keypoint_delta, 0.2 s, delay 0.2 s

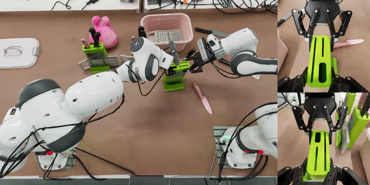R 250 852 445, -72 69 -10, -15 -2 99, 49. L 183 849 433, 57 81 12, 17 2 -98, 49. Camera 1035, -1 95 32, 100 1 0

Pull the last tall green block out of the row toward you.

R489497461492499549508501469 L486498476495497525512500448
